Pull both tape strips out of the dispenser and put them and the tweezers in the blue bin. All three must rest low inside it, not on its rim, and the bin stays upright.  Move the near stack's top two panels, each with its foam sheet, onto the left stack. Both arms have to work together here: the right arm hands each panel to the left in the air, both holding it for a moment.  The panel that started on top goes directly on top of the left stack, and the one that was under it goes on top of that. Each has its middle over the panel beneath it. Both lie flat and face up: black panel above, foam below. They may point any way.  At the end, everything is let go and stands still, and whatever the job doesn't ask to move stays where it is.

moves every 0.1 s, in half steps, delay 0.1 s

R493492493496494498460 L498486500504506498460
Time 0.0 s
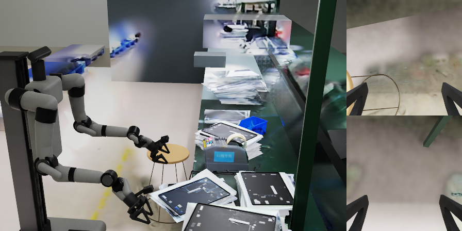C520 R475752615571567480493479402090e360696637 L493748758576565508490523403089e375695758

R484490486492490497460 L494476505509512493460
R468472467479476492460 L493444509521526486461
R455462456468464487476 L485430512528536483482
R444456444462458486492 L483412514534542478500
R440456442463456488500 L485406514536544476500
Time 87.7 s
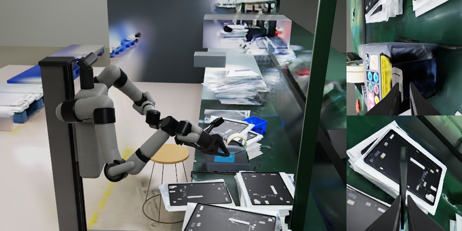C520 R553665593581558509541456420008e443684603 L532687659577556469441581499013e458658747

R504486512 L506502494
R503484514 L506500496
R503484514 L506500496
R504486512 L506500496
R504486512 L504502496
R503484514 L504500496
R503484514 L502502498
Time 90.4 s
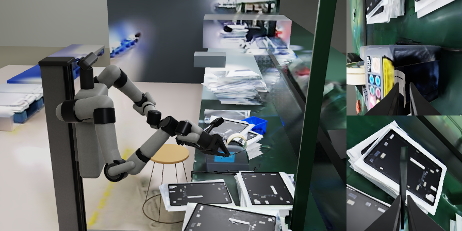C520 R553665593581558509541456420008e443684603 L533686659577556469441581499007e458658746

R503484514
R504484512
R504486512
R502486512
R503484514
R503484514
R502486512
R504486512
R504486512
R502484512
R503484514
R504486512
R504486512
R503484514
R503484514
R504486512
R504486512
R503484514
R503484514
R504486512
R504486512
R503484514
R503484514
R504486512
R504486512
R503484514
R503482514
R504486512
R504486512
R503484514 L496502498
R503484514 L490502498
R504486512 L476502499
R504486512 L464502497
R503484514 L458500496
R503484514 L462500505
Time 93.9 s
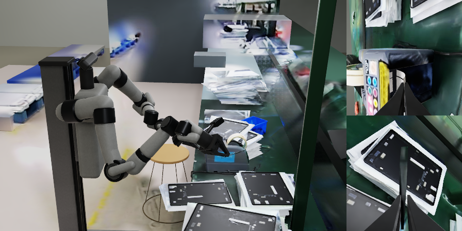C520 R553665593581558509541456420008e443684603 L528686657576556467441580499001e458659747

R504486512 L460500505
R504486512 L460500505
R503484514 L480468507502500502500
R503484514 L498434506502498504500
R504486512 L528402505500496506500
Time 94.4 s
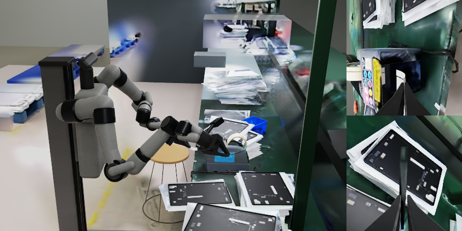C520 R553665593581558509541456420008e443684603 L520683657575557468439579499001e458656747

R504486512 L544396500498496512500
R502484512 L562412500499496520500
R503484514 L574434497499496526500
R505484514 L576466499499496526500
R504486512 L568482493499496524500e525460467
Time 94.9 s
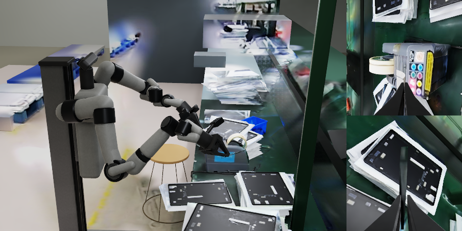C520 R553665593581558509541456420008e443684603 L535662659567569471427568495001e466641744

R502486512 L562492492499496526500e523460463
R503484514 L540488495499498514500
R503484514 L538482493498500510500
R504486512 L540496490499500518500
R504486512 L546494498499496518500
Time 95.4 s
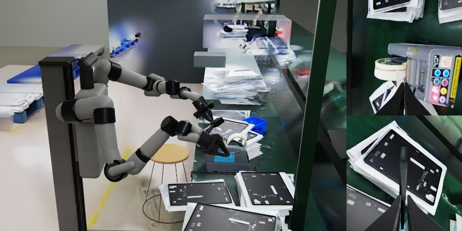C520 R553665593581558509541456420008e443684603 L548660659554579472417555492001e470634736

R503484514 L534486495498498512500
R503484514 L524492489498500510500
R504486512 L516496493498500506500
R504486512 L512496496498500506500
R503484514 L512496496500500506500
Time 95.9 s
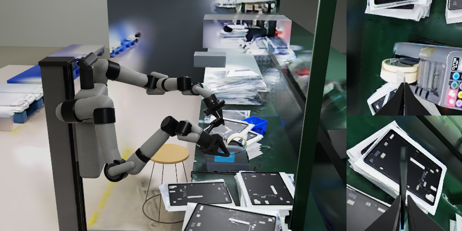C520 R553665593581558509541456420008e443684603 L556659658548584473412547490001e473630730

R503484514 L514494497500500506500
R504486512 L512494496
R504486512 L514494497498500504500
R503484514 L514496497498500506500
R503484514 L508496498
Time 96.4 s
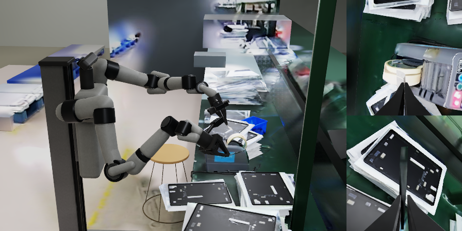C520 R553665593581558509541456420008e443684603 L560658658544586473410542489001e474628726

R504486512 L502496496
R504486512
R503484514
R503484514
R504484512
R504486512
R503484514
R503484514
R504486512
R504486512
R503484514
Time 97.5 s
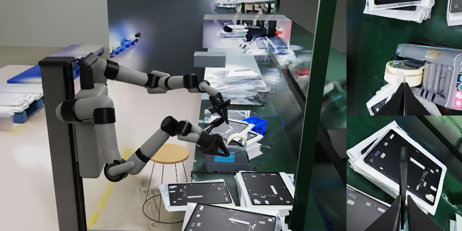C520 R553665593581558509541456420008e444684603 L561657658543586472410541489001e474627725

R503484514
R504484512
R504486512
R503484514
R503484514
R504486512
R504486512
R503484514
R503484514
R504484512
R504486512
R503484514
R503484514
R504486512
R504486512 B503503503
R503484514 B507507506
R503484514 B510511508
R504484512 B512513508
R504486512 L500504504 B513514509
R502484514 L500504502 B513514509
R502484514 B513514508
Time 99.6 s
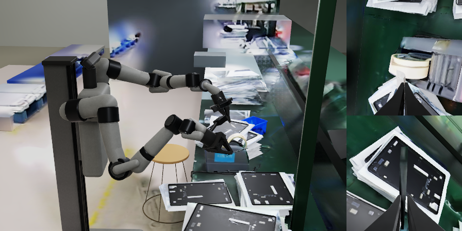C520 R557665599580558510542456421008e448684607 L564657664543586473410541487001e476627729

R504484512 B513515508
R504486512 B513515508
R502484514 B513515509
R502484514 B513514509
R504486514 B513514509
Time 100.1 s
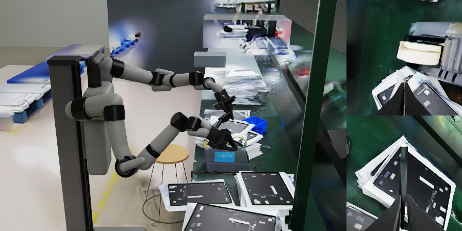C520 R563665607580558512544456422008e453684612 L568657672544586474410541485001e479627736

R504486512 B513514508
R502484514 B513514508
R502484514 B513514508
R504484514 B513514509
R504486512 B513514509
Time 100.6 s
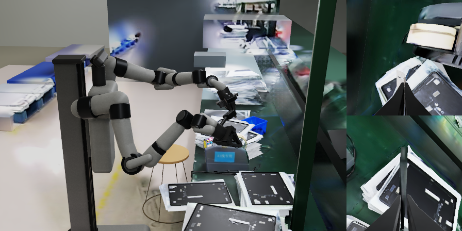C520 R569665615580558514546456423008e459684618 L572657680544586475410541483001e482627742

R502486514 B513514509
R502484514 B513515508
R504484512 B513515508
R503486512 B513515509
R501484514 B513514509
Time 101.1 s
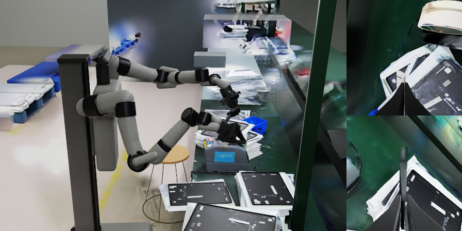C520 R574665624580558516547456424008e464684624 L576657689545586476411541481001e485627748

R501484514 B513514509
R503486512 B513514508
R503486512 B513514508
R501484514 B513514508
R501482514 B513514509
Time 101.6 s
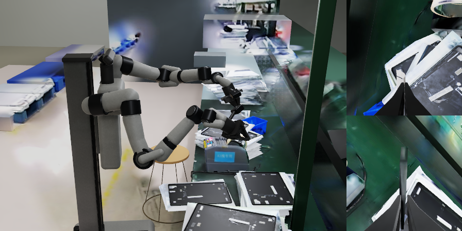C520 R580665632579558518549456425008e470684630 L580657697545586477411541479001e487627755

R503484512 B513514509
R503486512 B513514509
R501484514 B513514509
R501484514 B513514508
R503486512 B513514508
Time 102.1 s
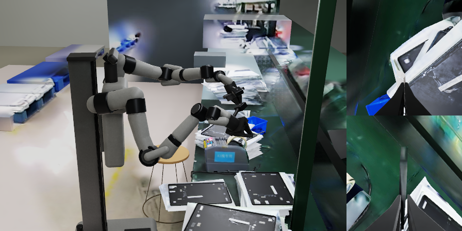C520 R585665641579558519551456426008e475684636 L584657706546586478412541477001e489627761

R503486512 B513515508
R501484514 B513515509
R501484514 B513515509
R503484512 B513514509
R503486512 B513514508
